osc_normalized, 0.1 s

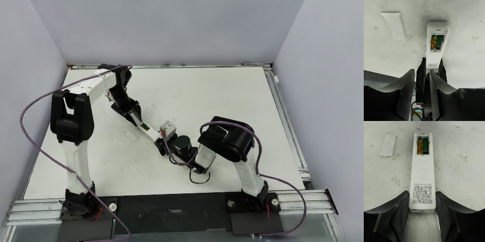R 281 50 18, 68 69 -24, 71 -70 0, 36. L 339 148 85, -15 -18 -97, 71 -70 2, 25. Camera -185 -26 867, 55 -2 -83, -4 -100 1

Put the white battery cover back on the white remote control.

[0.000, 0.000, 0.000, 0.000, 0.000, 0.000, 1.00, -0.022, 0.043, -0.017, 0.073, -0.073, -0.001, -0.05]
